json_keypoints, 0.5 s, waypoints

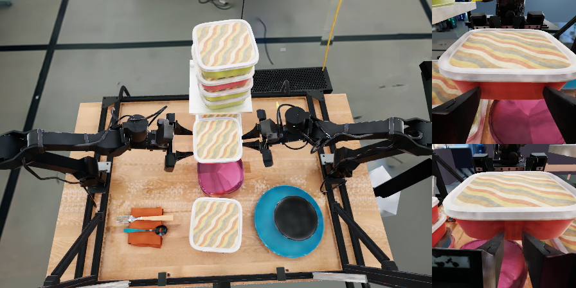R 64 -86 215, -1 95 -30, 100 1 -3, 17. L 59 81 222, 2 -96 -28, -100 -2 0, 65. Camera -256 16 968, 38 -2 -92, -4 -100 0
{"right": {"points": [65.2, -200.8, 251.0, 45.1, -86.4, 215.7, 82.3, -86.2, 214.7]}, "left": {"points": [57.0, 195.9, 256.0, 16.8, 79.9, 222.1, 102.0, 81.7, 222.0]}}

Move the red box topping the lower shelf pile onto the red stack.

{"right": {"points": [35.9, -198.6, 255.9, 16.8, -83.8, 221.3, 53.4, -83.8, 220.4]}, "left": {"points": [31.5, 196.6, 260.2, -9.9, 81.0, 226.3, 75.6, 82.1, 226.2]}}
